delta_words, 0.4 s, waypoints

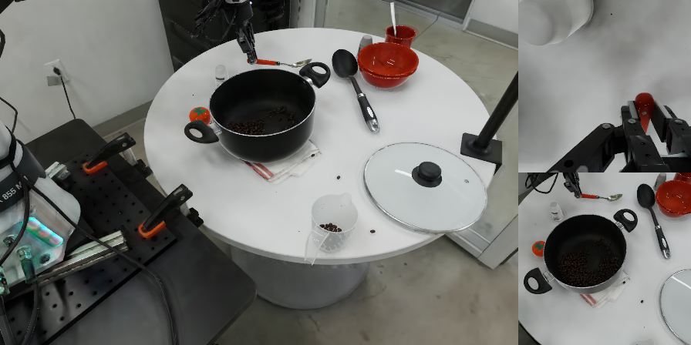R -41 536 921, 23 96 -18, 11 15 98, 16. Camera 589, -3 75 66, 100 4 0

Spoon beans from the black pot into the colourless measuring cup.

R left 55 up 159 near 73 tipnear 16 ccw 7 tipleft 26 close 16
